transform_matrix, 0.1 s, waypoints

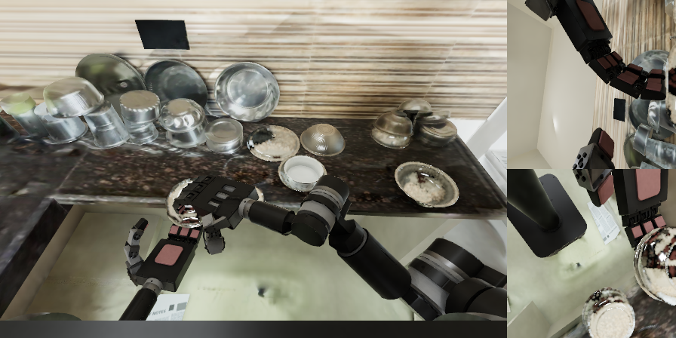R 414 113 71, -39 75 -53, 84 7 -53, 117, tips -35 84 168, 74 209 225, 76 235 199, 69 256 168. L 456 270 99, 74 65 16, -66 75 -4, 117, tips -32 -93 163, 56 -219 212, 51 -244 186, 48 -261 153. Base. Camera 110 1 685, 66 1 -75, 0 -100 -1
right matrix: 0.367 0.843 -0.394 0.414 0.654 0.067 0.753 0.113 0.662 -0.534 -0.527 0.071; gripper: 0.117; thumb: -0.035 0.084 0.168; index: 0.074 0.209 0.225; middle: 0.076 0.235 0.199; ring: 0.069 0.256 0.168
left matrix: 0.145 -0.657 0.740 0.456 0.078 0.753 0.654 0.270 -0.986 -0.037 0.161 0.099; gripper: 0.117; thumb: -0.032 -0.093 0.163; index: 0.056 -0.219 0.212; middle: 0.051 -0.244 0.186; ring: 0.048 -0.261 0.153
base: 0.000 0.000 0.000

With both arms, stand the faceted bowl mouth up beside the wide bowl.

right matrix: 0.374 0.836 -0.402 0.413 0.651 0.072 0.756 0.113 0.661 -0.544 -0.517 0.071; thumb: -0.036 0.085 0.168; middle: 0.076 0.236 0.199; ring: 0.068 0.256 0.168
left matrix: 0.150 -0.656 0.740 0.457 0.083 0.754 0.651 0.270 -0.985 -0.036 0.168 0.100; thumb: -0.033 -0.093 0.162; index: 0.055 -0.219 0.212
